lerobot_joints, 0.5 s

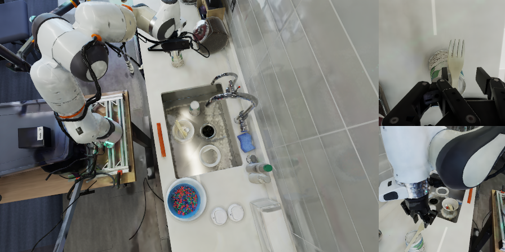R joints 24 18 17 -115 -7 132 -45, 453 386 334, -2 -1 -100, -100 1 2, 45. Camera 433 -297 1244, 4 24 -97, 99 -16 0
{"j1.pos": 24.1, "j2.pos": 18.2, "j3.pos": 17.0, "j4.pos": -115.2, "j5.pos": -7.4, "j6.pos": 132.1, "j7.pos": -44.6, "grip.pos": 51}

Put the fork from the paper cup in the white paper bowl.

{"j1.pos": 23.7, "j2.pos": 19.9, "j3.pos": 16.2, "j4.pos": -118.3, "j5.pos": -8.6, "j6.pos": 138.2, "j7.pos": -44.5, "grip.pos": 51}
